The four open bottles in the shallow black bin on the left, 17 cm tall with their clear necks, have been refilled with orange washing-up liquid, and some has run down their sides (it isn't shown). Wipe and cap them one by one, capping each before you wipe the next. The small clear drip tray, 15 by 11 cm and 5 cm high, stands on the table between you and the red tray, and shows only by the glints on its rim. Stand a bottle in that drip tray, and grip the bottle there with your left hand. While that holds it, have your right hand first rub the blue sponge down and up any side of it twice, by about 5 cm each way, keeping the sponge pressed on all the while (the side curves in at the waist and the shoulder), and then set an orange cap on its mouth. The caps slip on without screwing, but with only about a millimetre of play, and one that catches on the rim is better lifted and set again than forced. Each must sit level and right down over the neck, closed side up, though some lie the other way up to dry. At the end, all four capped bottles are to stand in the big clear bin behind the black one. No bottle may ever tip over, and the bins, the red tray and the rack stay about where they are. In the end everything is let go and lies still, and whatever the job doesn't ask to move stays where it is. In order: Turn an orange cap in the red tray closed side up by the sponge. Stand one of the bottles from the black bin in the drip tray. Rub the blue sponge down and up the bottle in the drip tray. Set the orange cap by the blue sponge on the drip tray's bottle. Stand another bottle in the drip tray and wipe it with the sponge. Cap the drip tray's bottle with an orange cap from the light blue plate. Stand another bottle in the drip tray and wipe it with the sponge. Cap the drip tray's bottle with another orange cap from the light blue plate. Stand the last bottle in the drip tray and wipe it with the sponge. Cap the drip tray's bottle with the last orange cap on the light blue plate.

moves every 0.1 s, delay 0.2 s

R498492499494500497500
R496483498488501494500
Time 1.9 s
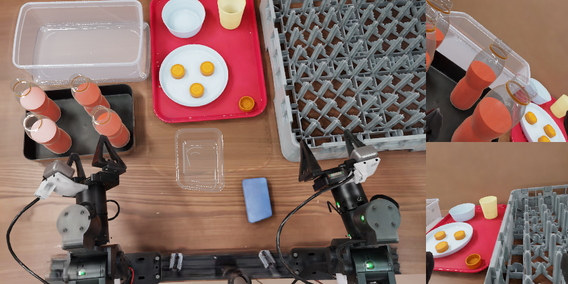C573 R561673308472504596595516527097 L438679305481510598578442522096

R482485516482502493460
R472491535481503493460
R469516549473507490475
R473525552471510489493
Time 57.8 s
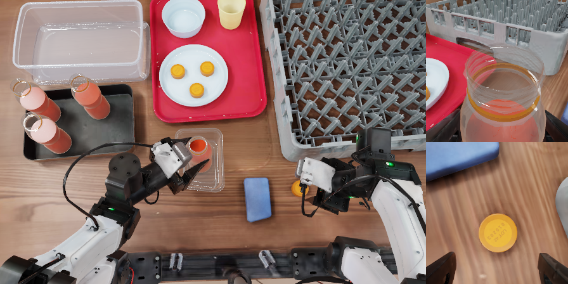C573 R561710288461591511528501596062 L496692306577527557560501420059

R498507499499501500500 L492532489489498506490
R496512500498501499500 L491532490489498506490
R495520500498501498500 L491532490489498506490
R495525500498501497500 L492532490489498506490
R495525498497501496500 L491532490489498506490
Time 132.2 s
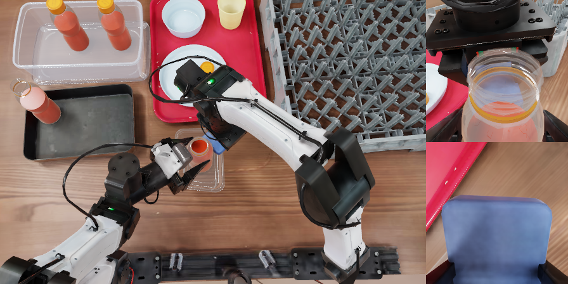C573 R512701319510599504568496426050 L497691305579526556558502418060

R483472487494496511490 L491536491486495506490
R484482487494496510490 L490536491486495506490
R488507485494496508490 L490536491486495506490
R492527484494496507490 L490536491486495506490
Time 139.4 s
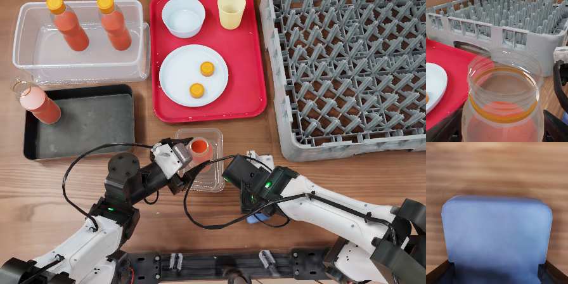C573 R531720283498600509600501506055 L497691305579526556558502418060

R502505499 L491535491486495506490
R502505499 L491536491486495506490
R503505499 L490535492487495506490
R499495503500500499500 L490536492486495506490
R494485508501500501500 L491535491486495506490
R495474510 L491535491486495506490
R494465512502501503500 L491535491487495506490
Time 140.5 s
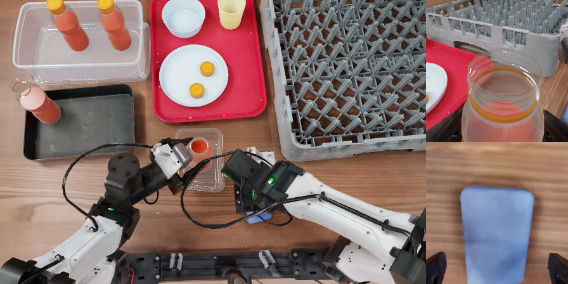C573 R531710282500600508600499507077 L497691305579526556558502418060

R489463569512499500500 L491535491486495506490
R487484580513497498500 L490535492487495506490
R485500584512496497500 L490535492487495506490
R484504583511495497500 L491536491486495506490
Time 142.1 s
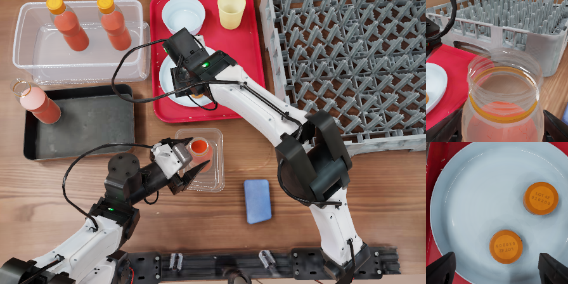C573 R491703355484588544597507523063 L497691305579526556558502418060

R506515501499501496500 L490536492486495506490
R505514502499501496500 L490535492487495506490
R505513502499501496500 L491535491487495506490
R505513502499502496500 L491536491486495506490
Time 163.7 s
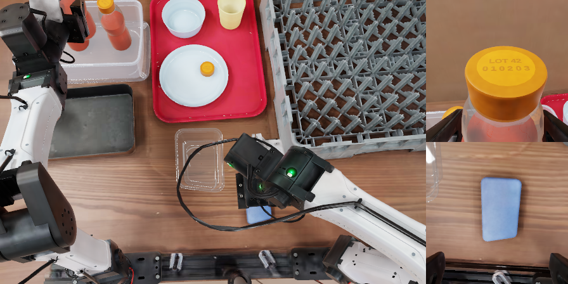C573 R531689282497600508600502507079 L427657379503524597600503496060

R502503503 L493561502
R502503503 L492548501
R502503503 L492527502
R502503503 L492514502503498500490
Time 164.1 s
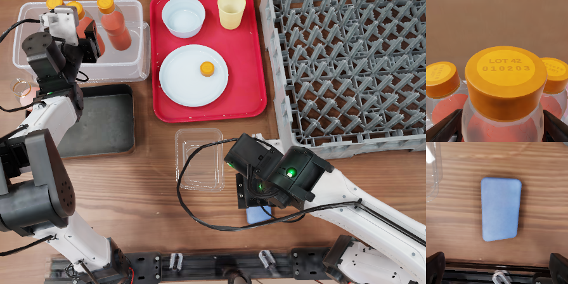C573 R531689282497600508600502507079 L426681380503527596600502497060

R502503503 L492513500500498499490
R502503503 L492516498497498499490
R502502502 L495542491489497497490
R501501502 L497567484481496495490
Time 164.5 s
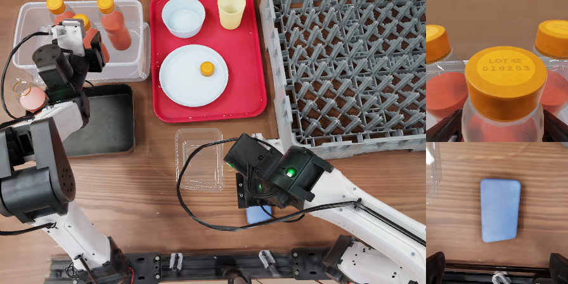C573 R531690282498600508600502507079 L426689379503528596600502497060

L497566485482496496490
L497562485483496496490
L497562485483496496490
L497562485483496496490
L497562485483496496490
L497562485483496496490
L497562485483496496490
L497562485483496496490
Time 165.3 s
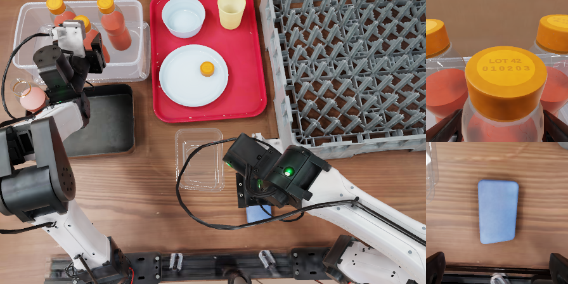C573 R531690283499600509600500507079 L426690379503528596600502497060

R500504500 L502516496495501500490
R500509500 L507470506506505503490
R502515499 L506472506505504503516
R503518498 L504475505504503503516
R503520498 L501475506505502502511
R503520498 L499474506506501502500
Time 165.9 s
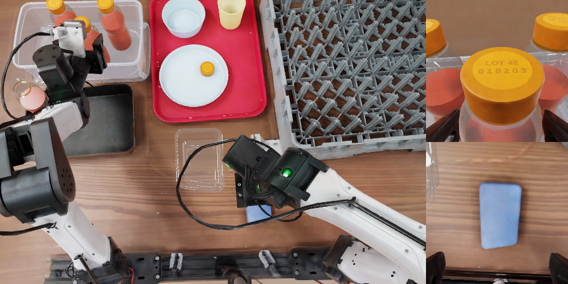C573 R531693283498600510600501507079 L427690379504530595600502495069

R502520497 L498471505505500501500
R502520497 L497469504504500501500
R503518498 L495457501505499501500
R503516498 L492447499506499502500
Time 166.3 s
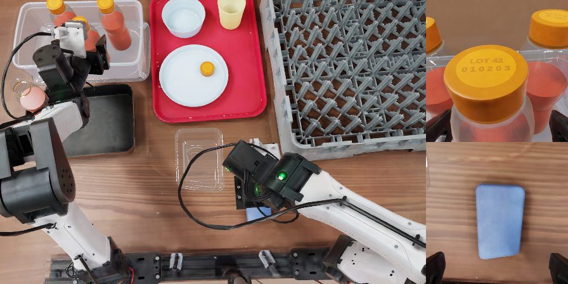C573 R531699283498600510600501507079 L427690378505530595600502494074

R502511498 L491427493508499502500
R502508498 L489412487508498502500
R501504499 L479423469505493502506
R501502499 L471440453502488501506
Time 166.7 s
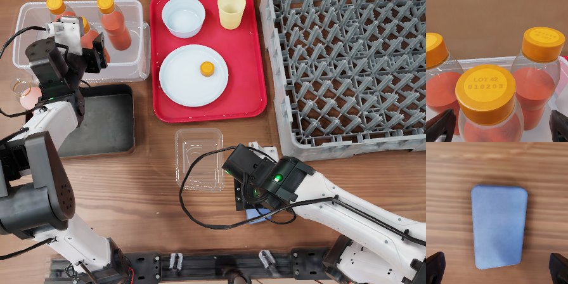C573 R531704283499600509600501507079 L428682375506534594600501493074

R501502499 L464467438498484501500
L461492429494482500500
R501501499 L460501428493482499500
R502501499 L462500428493483499500
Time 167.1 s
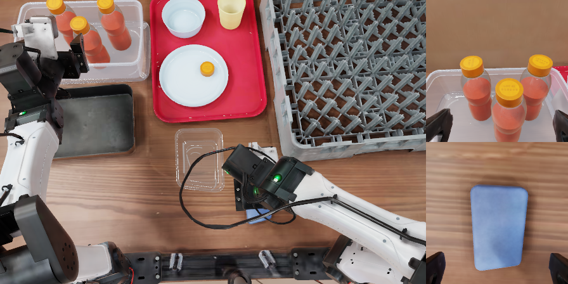C573 R531705283499600509600501507079 L422665358498535594600501502080

R502501499 L462498427494482499500
R501501499 L461498427494482500500
R501501499 L466506450496485500500
R501501499 L472514475497490501500
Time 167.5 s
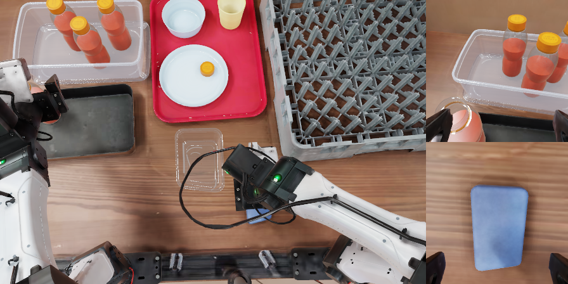C573 R531705283499600509600501507079 L412667336484544588598499518080

R501501499 L484520496497496500500
R501501499 L489520505498498499500
R501501499 L493514505
R501501499 L496509502
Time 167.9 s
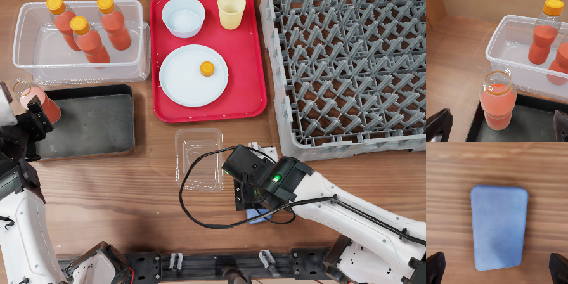C573 R531705283499600509600501507079 L402670325472547584595500531080

L497504500
L497503499
L497503499
L497503499
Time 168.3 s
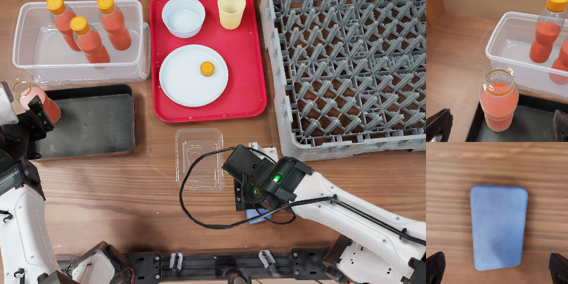C573 R531705283499600509600500507079 L402672326473548584595500531080

L497503499
L497503499
L497503499
L497503499
L497502499
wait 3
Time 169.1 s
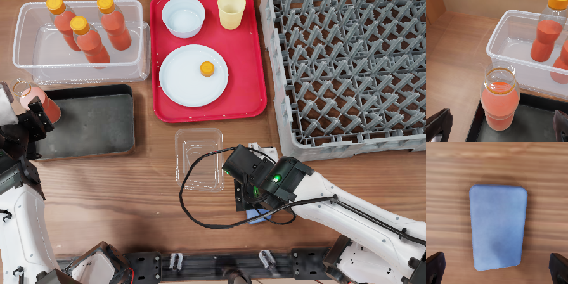C573 R531705283499600509600500506079 L401673325472548583595500532080

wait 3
R500510499 L502508507502501499500
R500520499500498500500 L503516515505502498500
R502529498 L499528520506500499500
R502533497 L495535523506498500500
R502530498 L496537522505498499500
R502525498 L498538521505498499500
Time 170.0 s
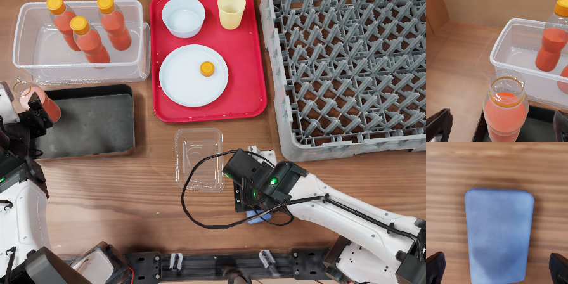C573 R531712283498600509600501506079 L398677330470540587594501533080

R501516499 L500532517504499499500
R500511499 L501529515503499499500
R499505500 L502520511
R499502500 L503514509501500499500
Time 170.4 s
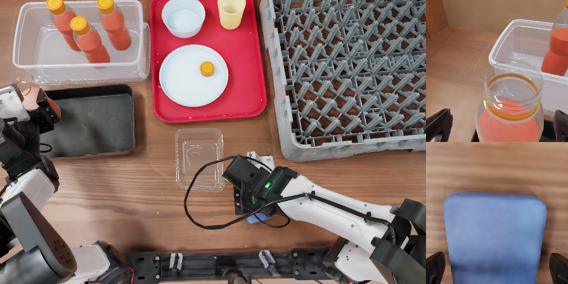C573 R532721282499600509600500506079 L395688337468532589594500534080

R499500500500498500491 L504507506501500499491
R499500500500498500491 L505504505501500499491
R499500500500498500482 L505502503500500499482
R499500500500498500482 L505502503500500499482
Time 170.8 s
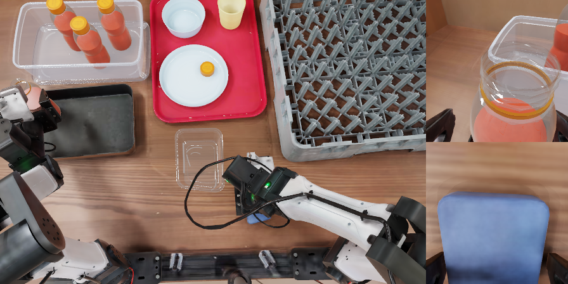C573 R532722282499600509600500506073 L395692339468530590594499534074

R499500500500498500482 L504502503499500499482
R498500500500498500482 L504502503499500499482
R498500501500499500482 L504501503499500499491
R499500500500499500482 L504501503499500499491
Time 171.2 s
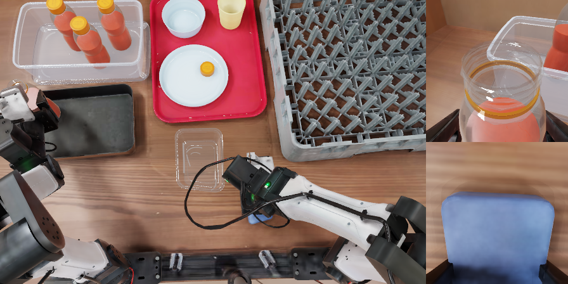C573 R532722282500600508600500507051 L395692339468529590594499534060

R499500500500499500491 L504501503499500499491
R499500500500499500491 L504501503
R494491504502499502491 L501470507503500502490
R489483508503499504490 L498439512508500504490
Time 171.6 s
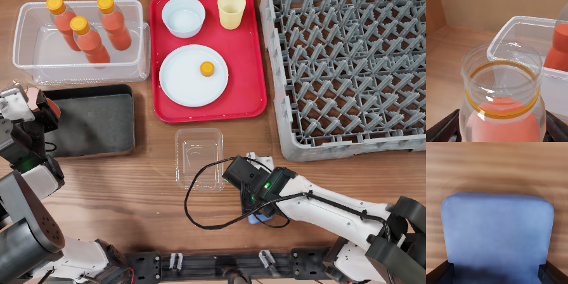C573 R532722282500600508600500507050 L395692339468529590594499534060

R489480508503500504490 L498417511509501505490
R488476509503500504490 L497396511512501507490
R490475507503500504490 L515387507514508510490
R490475507503500505490 L533392501514515511490
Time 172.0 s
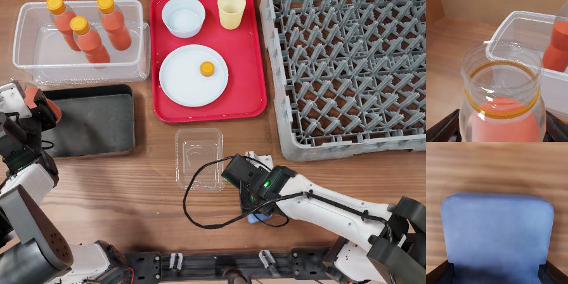C573 R531720283500600508600500508050 L396687338469536588594497534060

R491467506504500505490 L558428491511523508490
R492458506503500505490 L574459483508530506490
R492452510504501505490 L584475478507533505490
R492451514504501506490 L587485476505535504490
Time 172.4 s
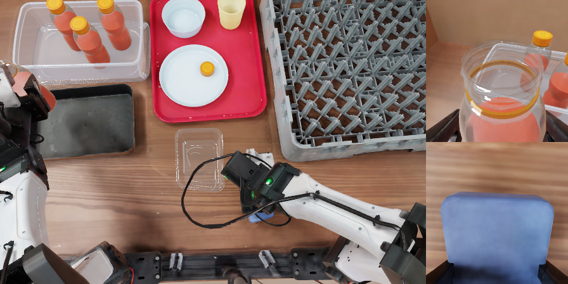C573 R532714282500600508600499508050 L405667336478531592597498524060

R495458521503507505490 L587481476507535504490
R498464527503513504490 L586476475508535504490
R500471536503518504490 L585477473509535503490
R501478541502521502490 L584479473509534503490
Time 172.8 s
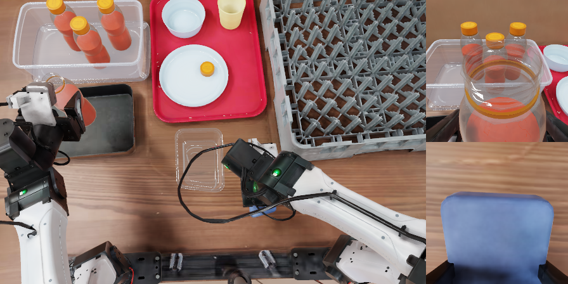C573 R531703284500600509600500507050 L427667329504533594600497497060

R501483544501523502490 L583481471508533502490
R500484545501523502490 L582482470507533502490
R497483544502524502490 L576483471506529501490
R494483543502524502490 L572485473505526500490
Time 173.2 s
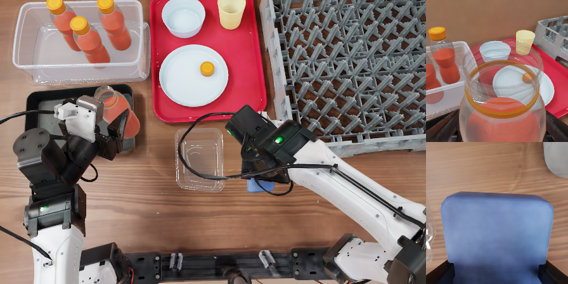C573 R531697298501600509599501486050 L457665320540531587591497459060

R489483541502524502490 L572489472505528499490
R487483541502525502490 L573493471504530498490
R481483538502525502490 L557511480504522498490
R476484536503525502490 L541528487503513499490
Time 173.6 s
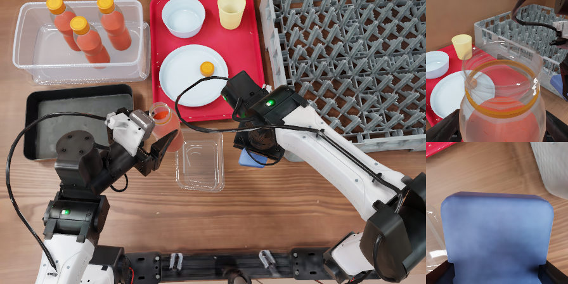C573 R528694310502600508594501465050 L483664311566529569572498431060

R473485534503525501490 L520545493500505499490
R472485533502525501490 L509551497
R476493521501523500490 L502544499
R479501509501520500490 L502538498500501500490
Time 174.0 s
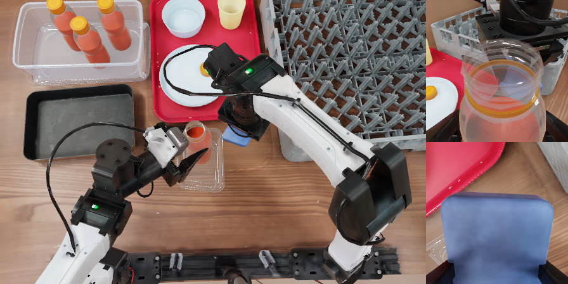C573 R522691320504600508585501448050 L496674307577527558560499420060

R486503499501516500490 L502523499
R489502497501512500490 L502513500502502499490
R494498499502508500490 L502507498501502499490
R496497501502506500490 L502505497500502500490
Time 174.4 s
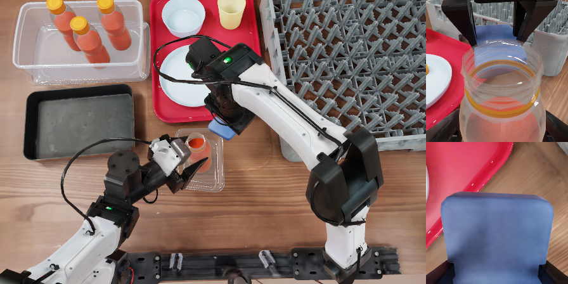C573 R515693324506600505573499432050 L495692306576529558561498421060

R498496502502504500490 L497521491493500503490
R498496502501503500490 L494537486487498507490
R498496502 L494536486488498506490
R498496502 L494533487489499505490
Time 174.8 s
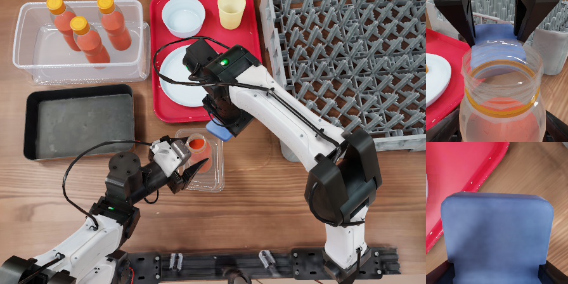C573 R514693323507600505570499429050 L496692307576528558561498421060

R497495502 L494531488490498505490
R498495502 L495531487489499505490
R498495502 L495531488489499505490
R498495502 L495530488489499506490
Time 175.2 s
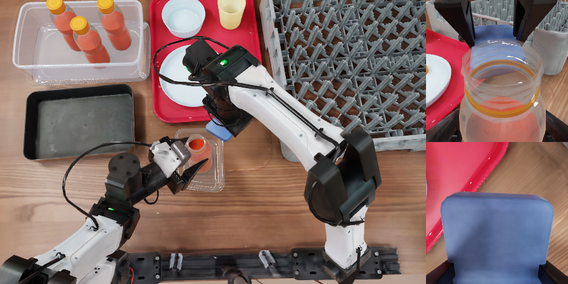C573 R514693323507600505570499429050 L496692306576528559561499421060

R497495502 L495531488489499506490
R497495502 L495530488489499505490
R498495503 L495530488489499505490
R498495502 L495530488489499505490
R498496502 L495530488489499505490
R498496502 L495530488489499505490
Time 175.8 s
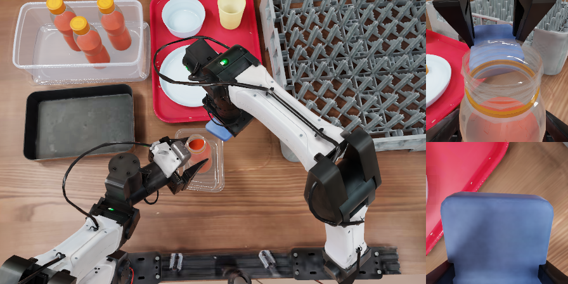C573 R514693323507600505570499428050 L496692306576528559561499421060

R498496502 L495531488489499505490
R498496502 L495530488489499505490
R498496502 L495531488489499505490
R499497501 L495531488489499505490
L495531488489499505490
L495531488489499505490
L495530488489499505490
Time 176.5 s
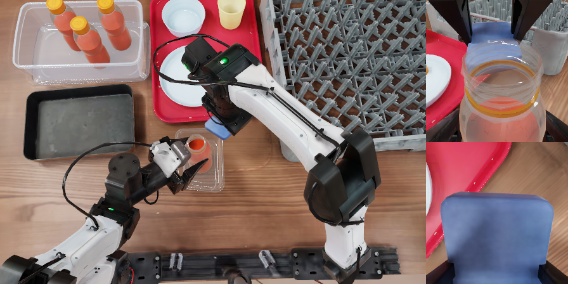C573 R514692324506600506569500428050 L496692306576528559561499421060

R487496490496499504490 L495530488489499505490
R474493479492498508490 L495530488489499505490
R468493476493498508490 L495530488489499505490
R470495476494499507490 L495530488489499505490
R484514482495501504490 L495530488489499505490
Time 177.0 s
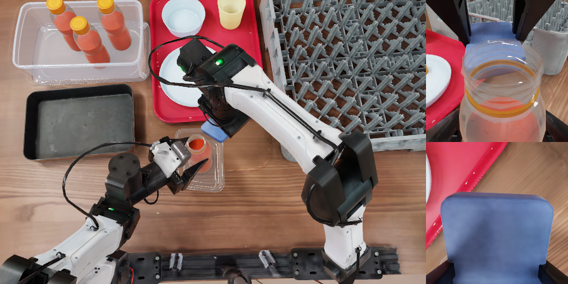C573 R510691321505600504570499429050 L496692306576528558561499421060

R489530483494500504490 L495530488489499505490
R490543479493499503490 L495530488489499505490
R492547475491498502490 L495530488489499505490
R491543474491498503490 L494530488489498505490
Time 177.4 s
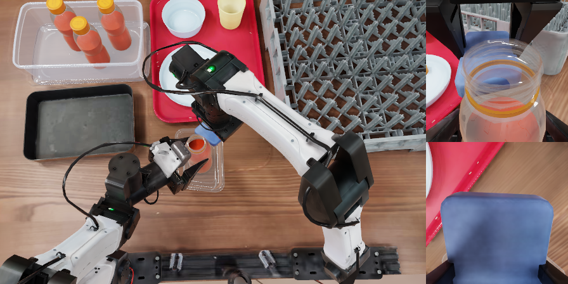C573 R508695321505600505569501428050 L496692306576528558561499421060

R491541474490498503490 L494530488489498505490
R491531475490498503490 L494530488489498505490
R492523476490497503490 L494530488489498505490
R491495483493497505490 L494530488489498505490
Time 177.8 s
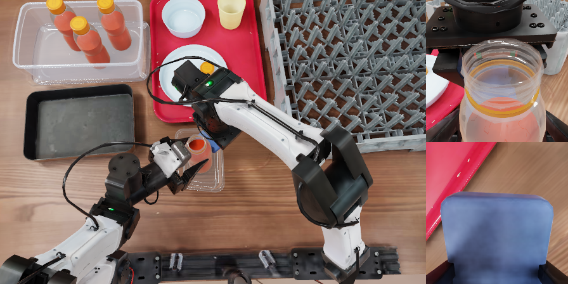C573 R508705320505600505569500427050 L496692306576528558561500421060

R490472489494497506490 L494530488489498505490
R489459491495497507490 L494530488489498505490
R487454493496497509490 L494530489489498505490
R484458492496497510490 L494530489488498505490
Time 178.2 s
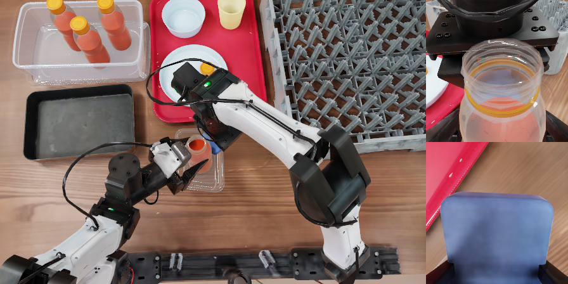C573 R509704319508600504569497427050 L496692306577528558560500420060

R483461490495497510490 L494530489488498505490
R484472489495497510490 L494530489489498505490
R484483490495497510490 L494530489489498505490
R489508487495497508490 L494530489488498505490
